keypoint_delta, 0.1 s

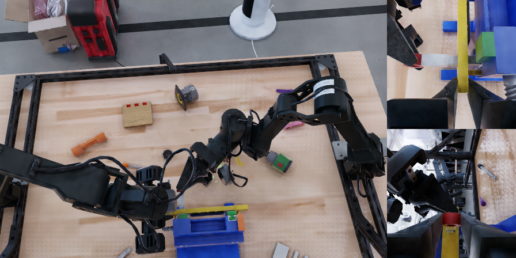R -37 785 230, -68 -1 -73, -2 100 1, 22. L -64 785 168, 51 86 4, 7 1 -100, 10. Camera 904, -1 90 44, 100 1 0

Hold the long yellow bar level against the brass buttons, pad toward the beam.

R502500489500504499500495499 L500500500499500510501500490
